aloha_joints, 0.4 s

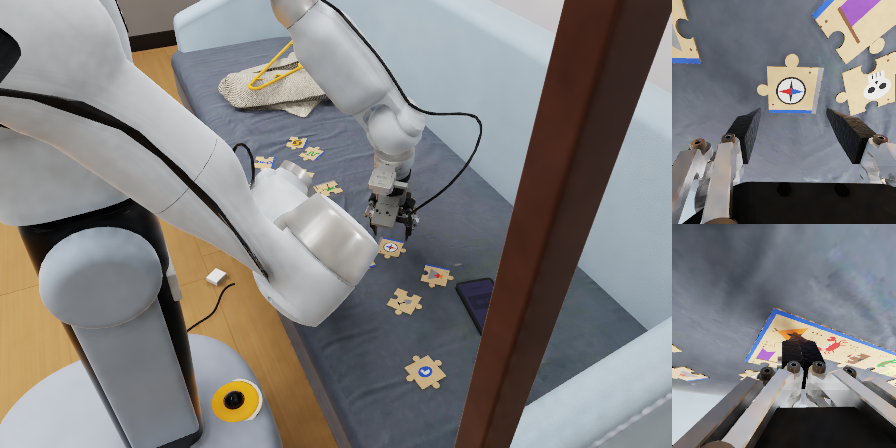R joints -21 75 -68 78 -91 17 -48, 397 84 11, 42 22 -88, -47 88 0, 0. L joints -12 -89 113 -44 -22 2 41, 545 109 24, 9 10 -99, -74 68 0, 66. Camera 81 -682 823, 30 70 -64, 92 -40 -1
[-0.216, -1.557, 1.977, -0.769, -0.391, 0.031, 0.714, 0.67, -0.366, 1.304, -1.184, 1.363, -1.591, 0.304, -0.840, 0.00]

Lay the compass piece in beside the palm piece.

[-0.190, -1.566, 1.976, -0.729, -0.389, 0.017, 0.714, 0.69, -0.366, 1.304, -1.184, 1.363, -1.591, 0.304, -0.840, 0.00]
